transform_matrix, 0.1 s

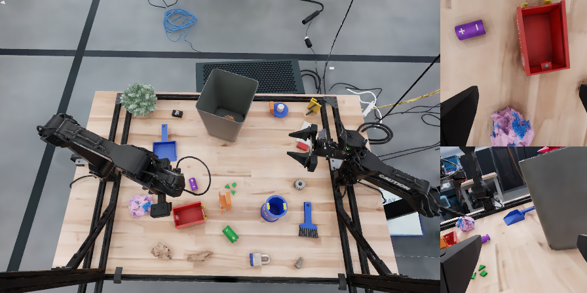R 73 -226 173, 19 98 -9, 94 -21 -25, 80. L -115 190 177, -8 -18 -98, -99 -11 10, 79. Camera -312 22 1031, 40 0 -92, 2 -100 0
right matrix: 0.266 0.944 0.193 0.073 0.031 -0.209 0.977 -0.226 0.963 -0.254 -0.085 0.173; gripper: 0.080
left matrix: 0.128 -0.988 -0.082 -0.115 -0.977 -0.111 -0.184 0.190 0.173 0.103 -0.979 0.177; gripper: 0.079

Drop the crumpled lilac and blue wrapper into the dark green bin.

right matrix: 0.267 0.944 0.193 0.073 0.031 -0.209 0.977 -0.226 0.963 -0.255 -0.085 0.173
left matrix: 0.048 -0.997 -0.066 -0.133 -0.996 -0.043 -0.076 0.259 0.073 0.069 -0.995 0.145; gripper: 0.080
